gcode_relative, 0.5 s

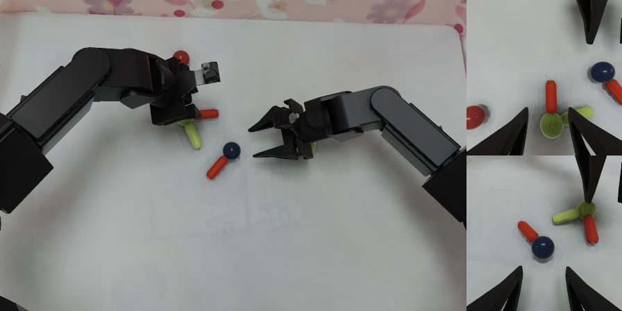R 401 -16 47, -7 84 -54, 100 9 0, 47. L 476 98 67, 5 -53 -85, -100 -8 -1, 45. Camera 201 100 790, 23 -9 -97, -8 -99 7

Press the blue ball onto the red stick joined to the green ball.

T1 G91 G1 X0.0 Y0.0 Z0.0 A0.0 B0.0 C0.0 S47.5
T2 G91 G1 X0.2 Y0.2 Z-0.6 A0.0 B0.0 C0.0 S46.8
